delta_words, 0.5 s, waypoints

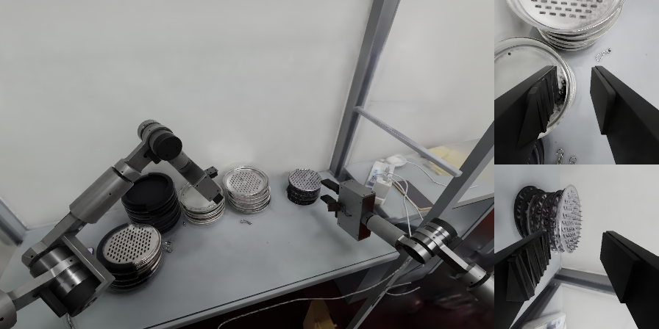R 253 532 544, -35 27 90, -11 -96 24, 48. L -103 512 507, 33 90 28, 65 0 -76, 31. Base. Camera 643, 0 62 79, 100 0 0

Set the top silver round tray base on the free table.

R left 7 down 18 away 2 tipaway 5 tipleft 2 close 24 L left 5 down 20 away 2 tipaway 0 close 14
